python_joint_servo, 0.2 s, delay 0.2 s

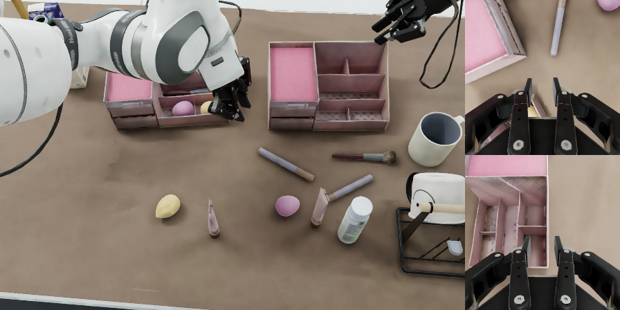R joints -16 44 28 -69 21 109 -95, 731 -222 144, -6 62 -78, 100 7 -2, 35. L joints -6 14 -28 -112 -10 132 86, 534 59 112, -1 -27 -96, -94 33 -9, 32. Camera -5 -3 863, 50 8 -86, 9 -99 -4
right.servo_j([-0.280, 0.769, 0.480, -1.200, 0.367, 1.895, -1.657])
right.gripper.move(0.035)
left.servo_j([-0.112, 0.253, -0.485, -1.948, -0.172, 2.299, 1.506])
left.gripper.move(0.032)

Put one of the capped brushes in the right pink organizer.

right.servo_j([-0.294, 0.792, 0.495, -1.160, 0.364, 1.891, -1.661])
left.servo_j([-0.195, 0.269, -0.497, -2.008, -0.094, 2.411, 1.444])
left.gripper.move(0.031)
